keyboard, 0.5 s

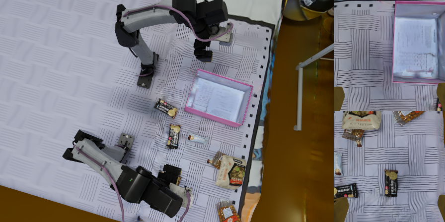R 24 782 -122, 46 87 -15, -27 -2 -96, 94. L 179 776 411, 50 86 -13, -25 0 -97, 94. Camera 1097, 0 98 20, 100 0 0

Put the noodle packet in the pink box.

R> d75 f38 s10 k22 q20 l3 x25 L> a12 w79 q16
